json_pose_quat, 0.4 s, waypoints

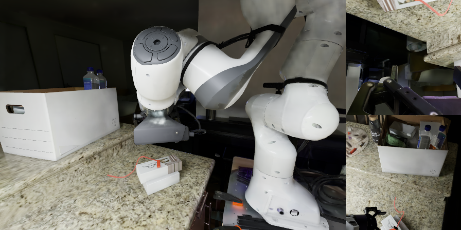R 382 119 248, 45 -65 -61, 82 57 0, 80. Camera 109 525 407, 44 -87 -24, -89 -45 -2
{"arm": {"position": [0.382, 0.119, 0.248], "rotation": [0.389, 0.417, 0.795, -0.207], "gripper": 0.080}}

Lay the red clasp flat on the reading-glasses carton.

{"done": true}
